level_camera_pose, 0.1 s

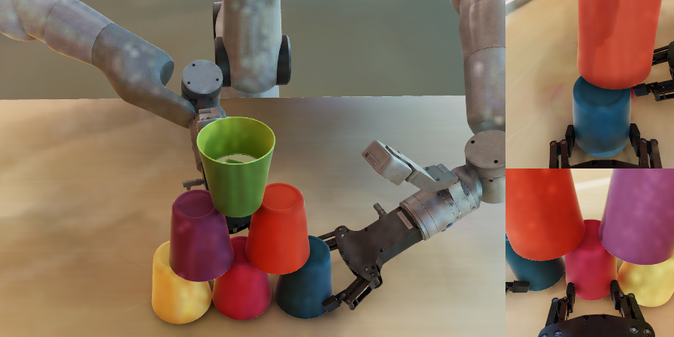R -24 531 453, 21 44 -87, -97 0 -23, 45. L 87 535 422, -84 43 -32, -36 0 93, 66. Camera 556, 0 64 77, 100 0 0
R494633363521544413403500477045 L522634356416543468464500593066

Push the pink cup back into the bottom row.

R494633363521544413403500477044 L522634356416544468464500593070
